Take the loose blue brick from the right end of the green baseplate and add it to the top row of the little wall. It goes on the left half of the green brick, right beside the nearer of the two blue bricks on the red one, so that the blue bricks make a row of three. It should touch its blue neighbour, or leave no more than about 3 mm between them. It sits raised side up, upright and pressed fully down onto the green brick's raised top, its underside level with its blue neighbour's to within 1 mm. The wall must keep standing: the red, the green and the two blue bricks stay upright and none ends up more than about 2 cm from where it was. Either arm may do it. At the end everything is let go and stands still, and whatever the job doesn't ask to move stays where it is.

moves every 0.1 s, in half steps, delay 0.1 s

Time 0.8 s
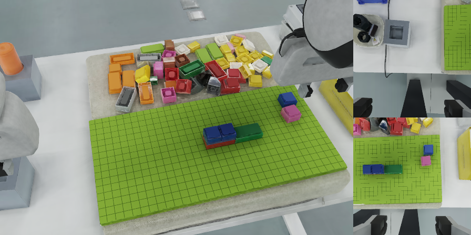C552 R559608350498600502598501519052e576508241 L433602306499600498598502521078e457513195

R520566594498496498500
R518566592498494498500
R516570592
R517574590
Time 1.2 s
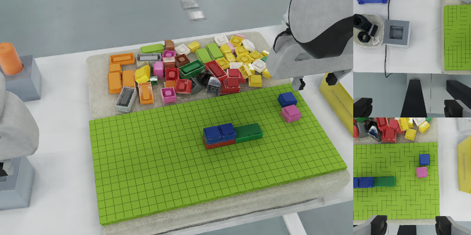C552 R561616361499600502598501520052e573507257 L433602306499600498598502521078e457513195

R515572587
R515576585
R513580585
R512580581
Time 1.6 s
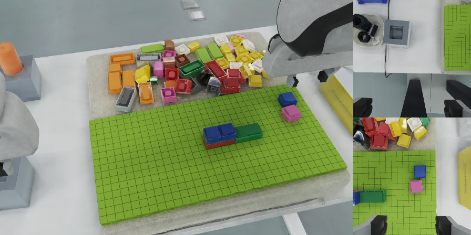C552 R563626373500600501598499521052e571510274 L433602306499600498598502521078e457513195

R511582574
R510580566
R507574558
R507564550
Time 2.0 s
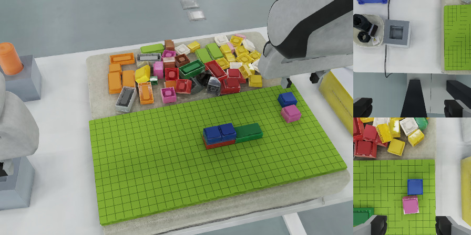C552 R565637381501600501598499521052e569515287 L433602306499600498598502521078e457513195

R504550539
R503542531
R503536523
R501534518
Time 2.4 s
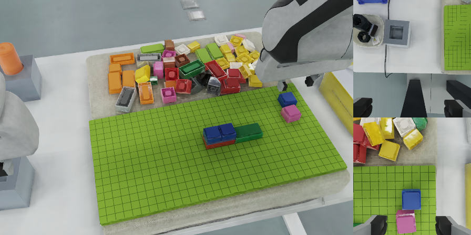C552 R565642385501600500598499521052e568518293 L433602306499600498598502521078e457513195

R502532514
R500530514
R500530512
R500530512500496502500
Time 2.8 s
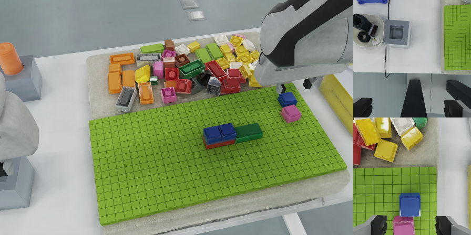C552 R565645386501600500598499521052e568520296 L433602306499600498598502521078e457513195

R500524512
R500520510
R500514510
R501512508
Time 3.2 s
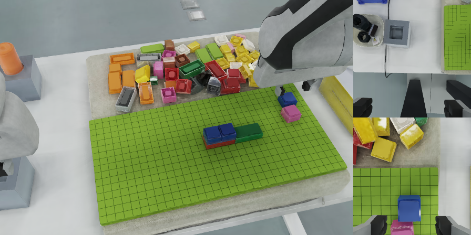C552 R565647387501600500598499522052e567521297 L433602306499600498598502521078e457513195

R499510508
R499510508
R499510506
R499512506
R499512506
R499512506
R499512506
R499510506
R499510506
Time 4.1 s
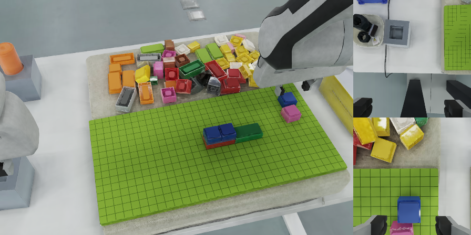C552 R565648387501600500598499522052e567521298 L433602306499600498598502521078e457513195

R499508504
R499504504
R499502504
R497502504
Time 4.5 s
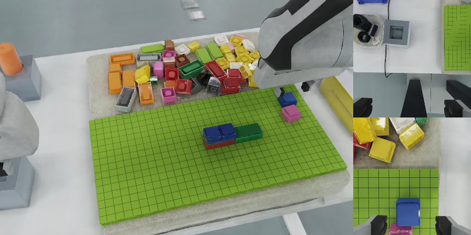C552 R566648387501600500597499523052e567522299 L433602306499600498598502521078e457513195

hold
hold
hold
hold
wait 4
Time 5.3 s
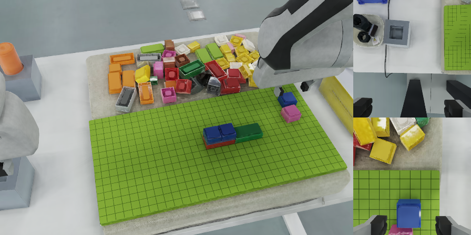C552 R565649388500600500597500523052e567522299 L433602306499600498598502521078e457513195

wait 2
R496508499
R492516499
R494532499
R496542501
R498544502
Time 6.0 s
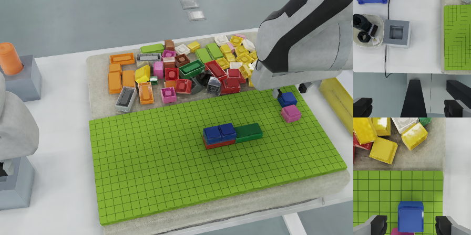C552 R564651388500600500597500523052e567523300 L433602306499600498598502521078e457513195

R500540502
R500526502
R499514504
R499504504500500500460
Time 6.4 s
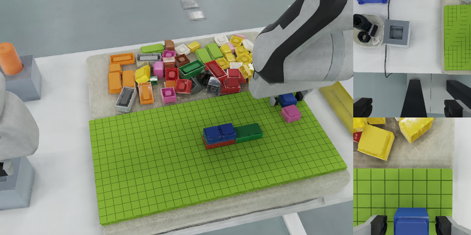C552 R564657387500600500597500523052e566525304 L433602306499600498598502521078e457513195

R500498502500500500460
R500496502500500500463
R500498500500500500469
R500498500500500500470
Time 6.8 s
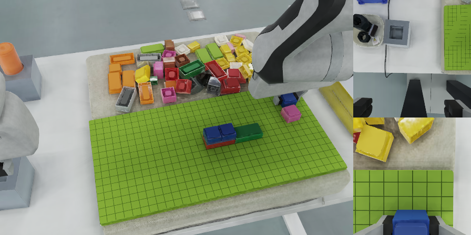C552 R564657388500600500597500523031e566526304 L433602306499600498598502521078e457513195

R500498498500500500470
R500478498
R500456498
R500440498500488500490
R501428494498476500490
R502440488496480499490
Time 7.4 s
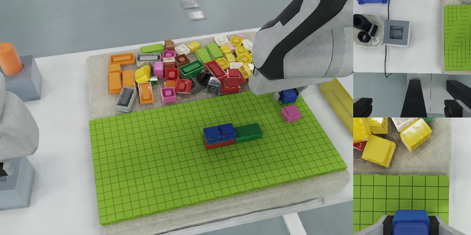C552 R564654390500600502597500525031e567525303 L433602306499600498598502521078e457513195

R502456484496486499490
R503474482494494499490
R503486480494496499490
R503490480494498497490
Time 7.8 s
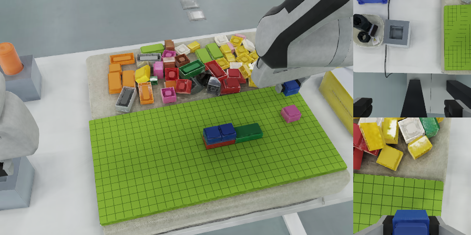C552 R564649390499600503595500531031e567523300 L433602306499600498598502521078e457513195

R503488480494498497490
R503488480494498497490
R503488480494498497490
R503488480494498497490
R503488480494498497490
R503488480494498497490
R503488482
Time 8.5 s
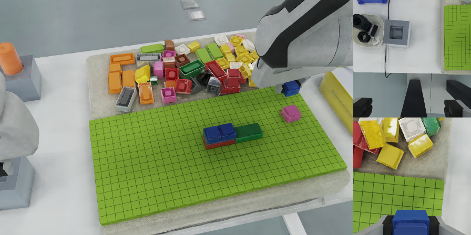C552 R564649390499600502595501532031e567522300 L433602306499600498598502521078e457513195

R504490486
R504492488
R503496492
R503500496
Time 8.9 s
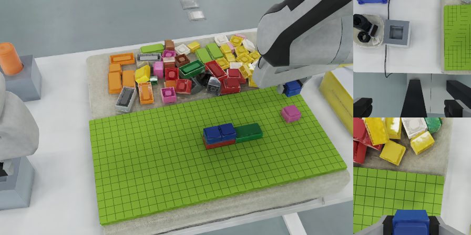C552 R564647388499600500594501533031e568521298 L433602306499600498598502521078e457513195

hold
hold
hold
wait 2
R487500494500486500490
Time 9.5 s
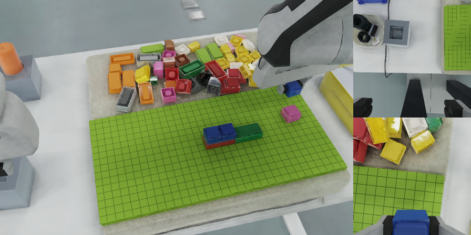C552 R564647388499600500594500533031e568521298 L433602306499600498598502521078e457513195

R473498490500468500490
R458496481500454500490
R451494476500446500490
R452492470502442502490
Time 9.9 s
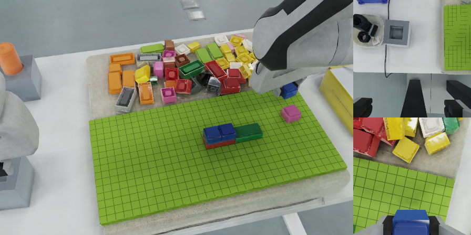C552 R560647386500600499589500546031e567521297 L433602306499600498598502521078e457513195

R454492469502442502490
R457492465502440502490
R459494463502440502490
R461496462504440503490
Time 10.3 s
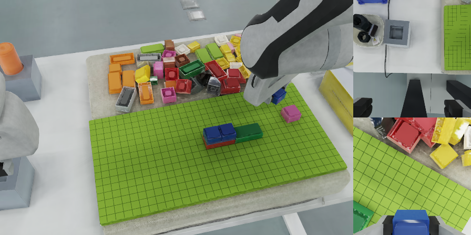C552 R553647382500600498571501570031e566519295 L433602306499600498598502521078e457513195

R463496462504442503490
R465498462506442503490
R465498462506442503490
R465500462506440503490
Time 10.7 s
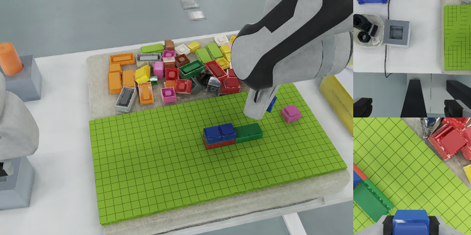C552 R546646375500600497545502589025e566517291 L433602306499600498598502521078e457513195

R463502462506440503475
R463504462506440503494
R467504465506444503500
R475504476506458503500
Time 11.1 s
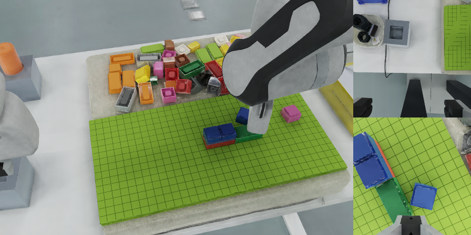C552 R541647369501600497520503598000e565516289 L433602306499600498598502521078e457513195

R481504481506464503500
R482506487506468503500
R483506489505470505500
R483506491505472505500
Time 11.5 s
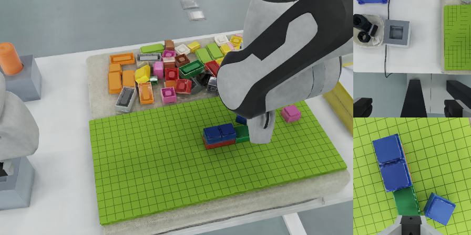C552 R538648365501600497502503600000e565515288 L433602306499600498598502521078e457513195

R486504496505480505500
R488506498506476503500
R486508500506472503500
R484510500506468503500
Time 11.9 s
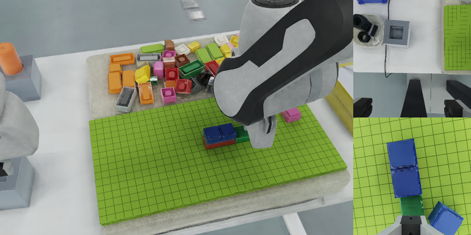C552 R536648363501600497490503599000e565515287 L433602306499600498598502521078e457513195

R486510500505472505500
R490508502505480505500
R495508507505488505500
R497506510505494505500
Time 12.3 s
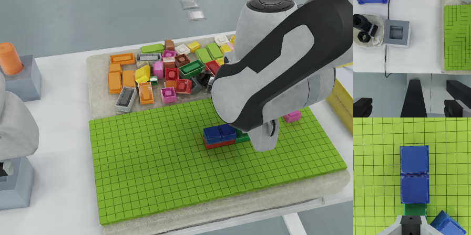C552 R535649362502600497479503598000e564515287 L433602306499600498598502521078e457513195

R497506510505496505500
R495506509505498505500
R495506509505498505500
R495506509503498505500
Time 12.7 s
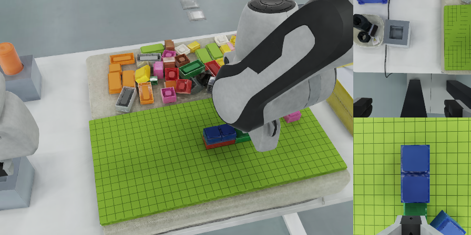C552 R535649362501600498478502597000e564515287 L433602306499600498598502521078e457513195

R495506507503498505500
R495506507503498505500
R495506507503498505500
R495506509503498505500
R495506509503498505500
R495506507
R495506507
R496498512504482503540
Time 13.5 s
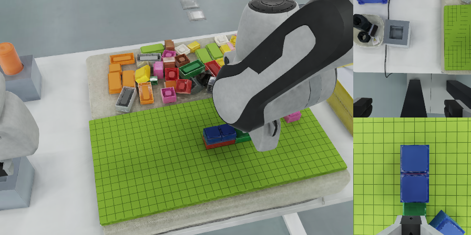C552 R535649362501600498477502597000e565515287 L433602306499600498598502521078e457513195

R497490518504466503540
R500484524504456503540
R503476533504450503524
R504476537502448502509
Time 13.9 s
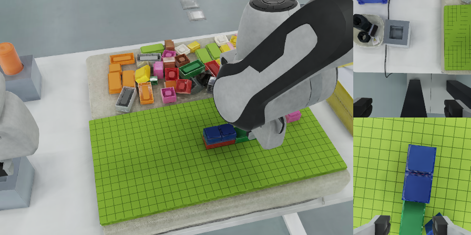C552 R535648363501600499462501593047e565515287 L433602306499600498598502521078e457513195

R506476539502446502505
R506480541500446500500
R506484541498446500500
R506494541498446500500
